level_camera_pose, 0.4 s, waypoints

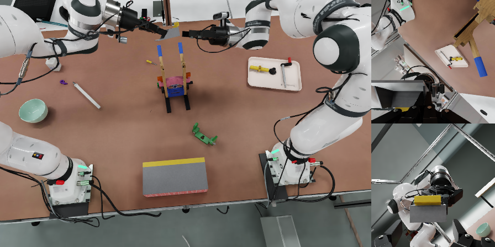R -5 632 695, -94 -29 -20, -34 66 67, 79. L -98 629 699, 89 45 0, -33 65 68, 3. Camera 1050, -1 91 42, 100 1 0
R499658424406471480466566567079 L476657425589545500467565568003

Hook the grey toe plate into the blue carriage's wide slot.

R499658423406472481466566567079 L476657424589545500467564569000
